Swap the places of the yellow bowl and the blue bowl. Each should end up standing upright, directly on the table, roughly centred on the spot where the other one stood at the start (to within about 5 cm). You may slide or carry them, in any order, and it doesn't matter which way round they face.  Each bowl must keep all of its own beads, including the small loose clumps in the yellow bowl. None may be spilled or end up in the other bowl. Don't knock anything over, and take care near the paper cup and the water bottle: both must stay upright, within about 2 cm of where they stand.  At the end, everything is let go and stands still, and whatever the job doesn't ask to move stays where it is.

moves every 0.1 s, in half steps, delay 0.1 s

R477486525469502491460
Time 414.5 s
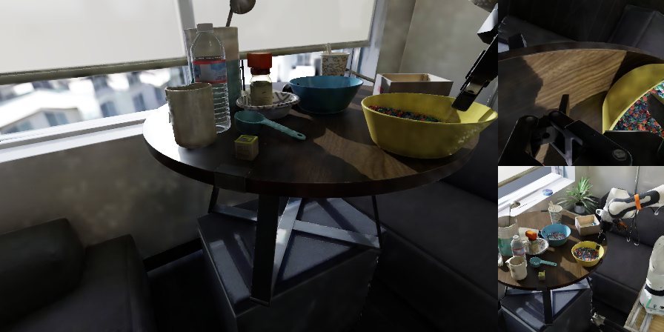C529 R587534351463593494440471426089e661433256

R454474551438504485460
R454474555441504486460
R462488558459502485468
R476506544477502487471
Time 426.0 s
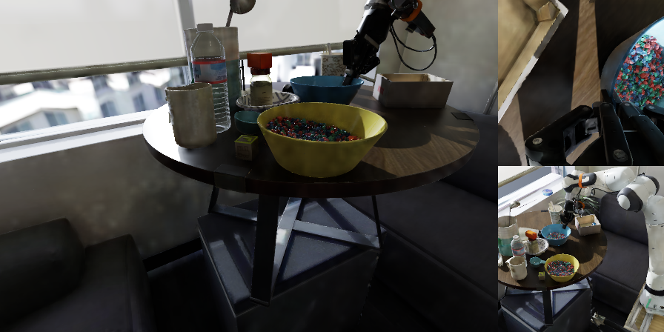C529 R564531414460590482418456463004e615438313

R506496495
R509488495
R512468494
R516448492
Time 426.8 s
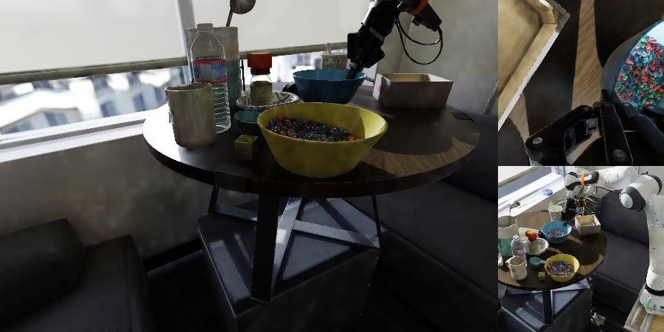C529 R566526415459590485418457462004e617437311

R502482486494498497496
R503484487494498497496
R502482490
R499484498
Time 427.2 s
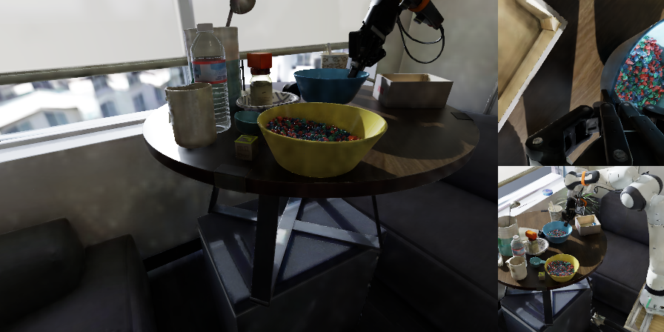C529 R567525412460590482419456462004e618436310

R499486503
R498492505
R498500505
R500504504
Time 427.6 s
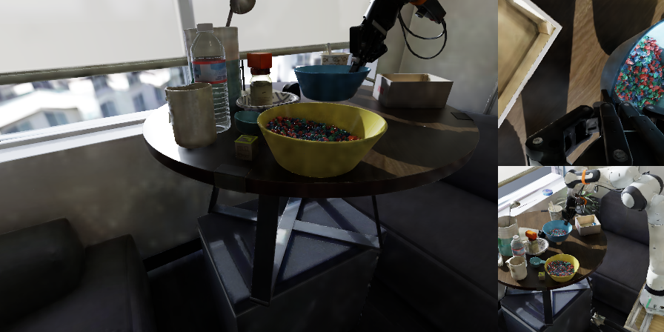C529 R566523412461590482418457462004e618436310

R500506504
R500506504
R500506504
R500506504
R500504504
R500502504
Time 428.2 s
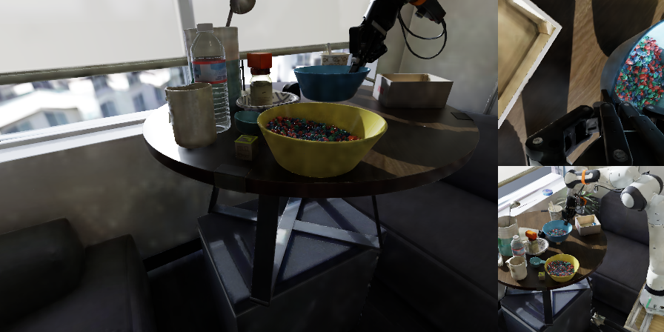C529 R566524412461590482418457463004e618436310

hold
hold
hold
hold
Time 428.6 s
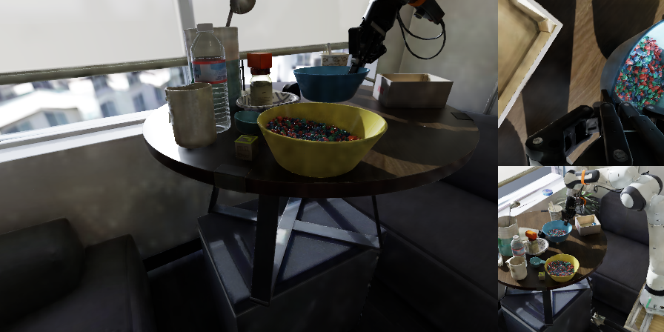C529 R566524413461590482418457462004e618436310

hold
hold
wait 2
R512496458499492503496
R526492419499482503496
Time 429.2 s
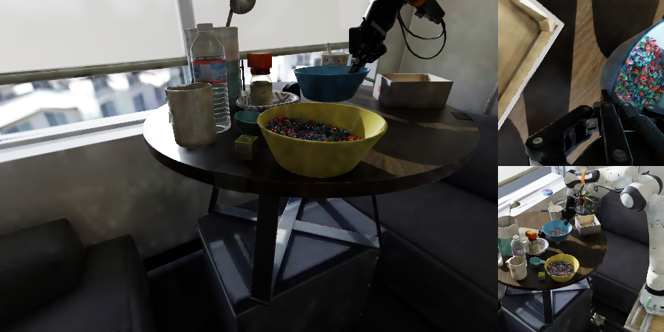C529 R567524413461590482418457463004e619436309

R540488369499464503496
R550480328502450504496
R549476308503442505496
R545478304503438505496
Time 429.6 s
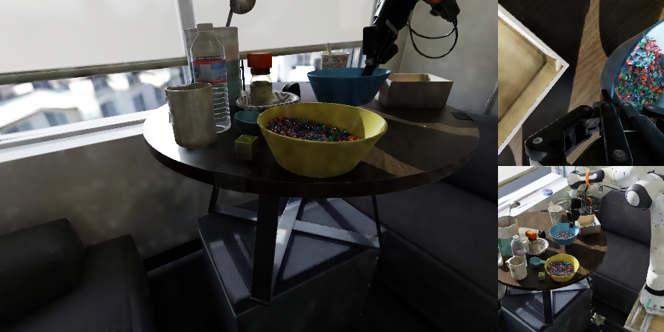C529 R573523397467590473426457449004e624432302

R539486304502440508496
R537498310504444507496
R533522332504458507496
R529542352504472507496
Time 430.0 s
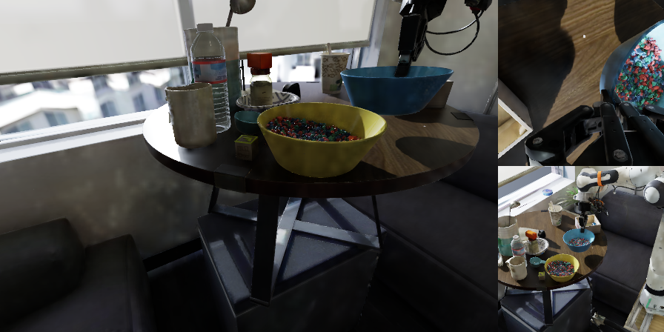C529 R579521373474590465442456431004e634428289

R522556394504484507496
R515566434505492506496
R505554470507494505496
R498540492509496504496
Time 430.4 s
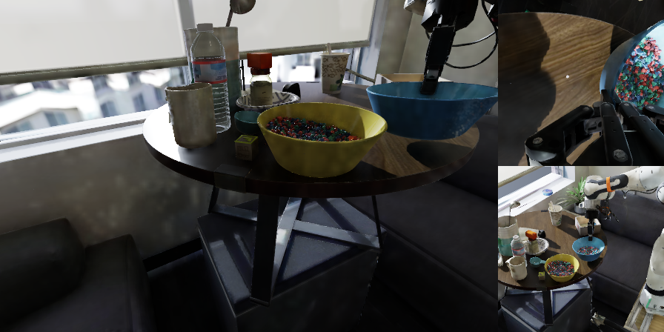C529 R582528361475589462446454430004e640427282

R496524500509496504496
R494514501507496505496
R495512498506496503496
R495512498506496503496
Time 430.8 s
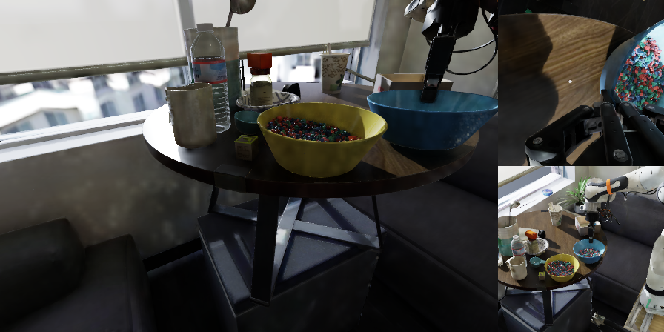C529 R582529361475589462446455429004e640427282

R495514498506496503496
R495514498506496503496
R495512496505496504540
R497506495504498503540
R498502496502500504538
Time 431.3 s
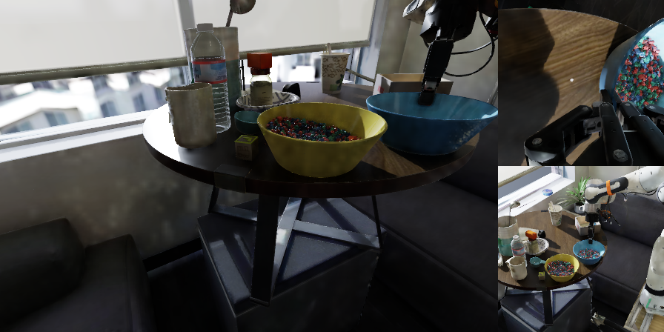C529 R581531362475590464448456427015e640427282

R501502497501500502528
R504502498501500502519
R502502499500500500510
hold
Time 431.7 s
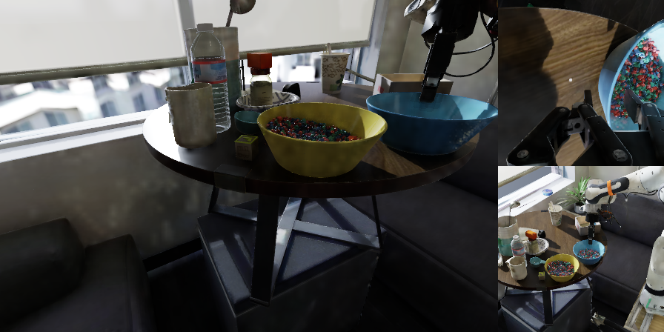C529 R581531361474590464448456427044e641427281

hold
R498462530
R496424558
R468418564
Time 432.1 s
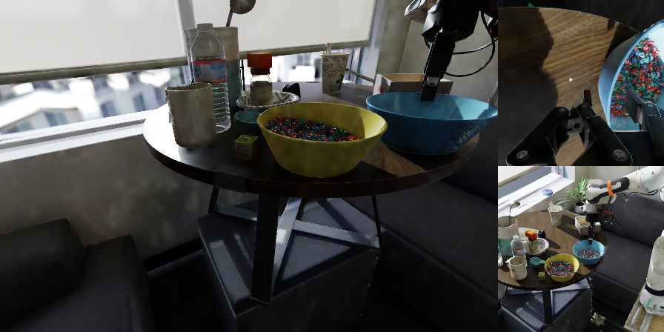C529 R581526365473590466448457426044e641427282

R439428556
R379448518493500495500
R329460483489500492500
R313480448489500492500
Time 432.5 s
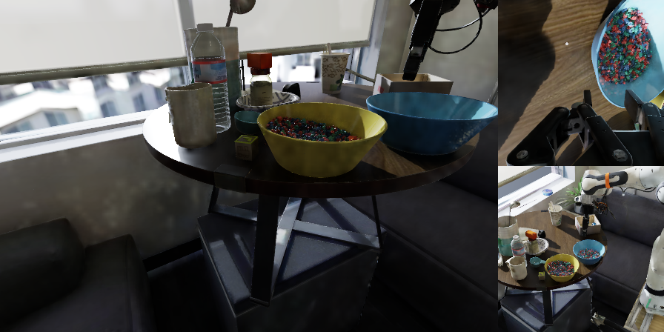C529 R569518368471590468450457425044e638427284

R315496429491502491500
R344512425492504493500
R367524429495506494500
R414520456495506496500
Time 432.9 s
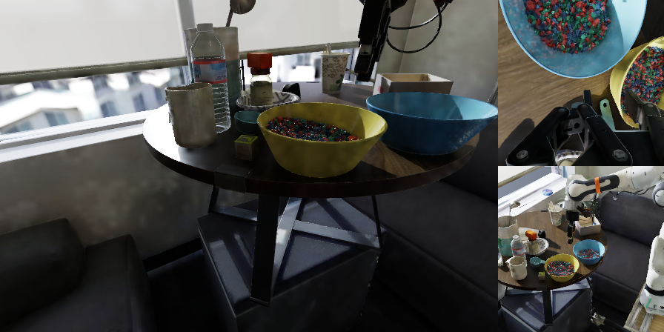C529 R542518355474590465450457425044e631427286

R453516479495506496500
R480510497495506496500
R491506505495506498500
R491504505495506498500
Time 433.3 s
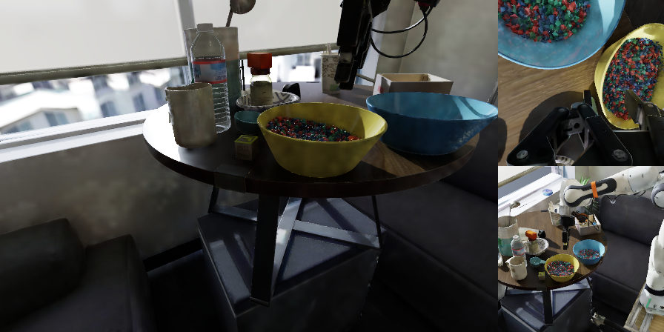C529 R539519352475590465450457425044e630427286

R491504505496506497500
R494506505496506497500
R494504505
R494502505
